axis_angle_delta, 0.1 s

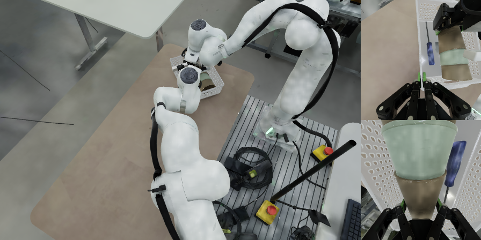R 522 -455 31, 5 -13 -99, 66 75 -7, 76. L 477 -254 69, 22 -39 -90, -66 -73 15, 8. Camera 155 420 1056, 24 -45 -86, -88 -47 0

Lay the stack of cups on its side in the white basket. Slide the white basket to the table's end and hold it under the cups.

right position: 0.0 0.0 -0.4; rotation: 0.12 0.74 -0.66 0.1; gripper: 8.3
left position: 0.0 0.0 0.0; gripper: 0.0
